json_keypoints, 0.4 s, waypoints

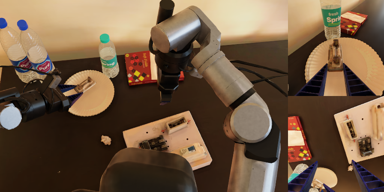R 442 -22 175, 0 3 -100, -98 -17 0, 79. L 480 276 52, 69 -58 -43, -64 -77 0, 36. Camera -41 -34 994, 49 7 -87, 14 -99 0
{"right": {"points": [442.2, -25.3, 294.7, 491.0, -12.9, 174.9, 393.2, -30.2, 174.5]}, "left": {"points": [396.7, 345.6, 104.2, 461.6, 254.5, 52.3, 497.9, 297.7, 52.5]}}

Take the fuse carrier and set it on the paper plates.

{"right": {"points": [441.9, -25.2, 294.4, 491.1, -12.9, 174.7, 392.7, -30.3, 174.2]}, "left": {"points": [396.3, 347.7, 88.7, 455.6, 249.4, 36.3, 504.7, 309.7, 36.5]}}
